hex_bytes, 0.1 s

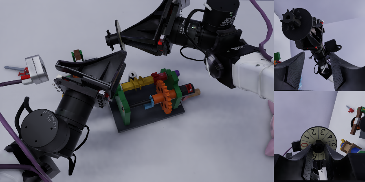R 8 466 383, -93 12 35, 20 96 20, 21. L -15 438 296, 34 -18 92, 2 -98 -20, 50. Camera 706, 5 88 47, 100 -5 0

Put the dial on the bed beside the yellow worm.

8178428457917D8738FFF85E8198148957F6868ABA
